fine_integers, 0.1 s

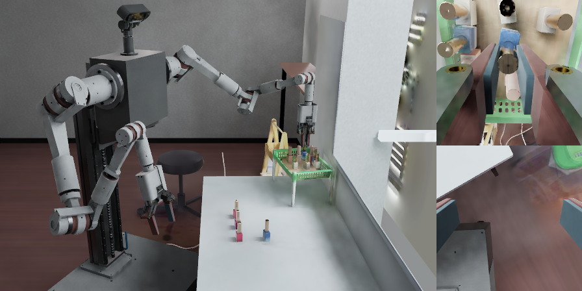R 448 -418 246, 24 -1 -97, -4 -100 0, 78. L 640 532 241, -1 0 -100, -80 -60 1, 13. Base. Camera 1095 -1410 943, -40 85 -34, 91 42 0
44840,-41822,24561,31141,-694,3866,7820,63995,53177,24112,28061,-14044,-66,1341,0,0,0

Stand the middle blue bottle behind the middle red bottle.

44846,-41814,24563,31136,-671,3875,7820,64009,53166,28198,28126,-13997,-31,594,0,1,-1
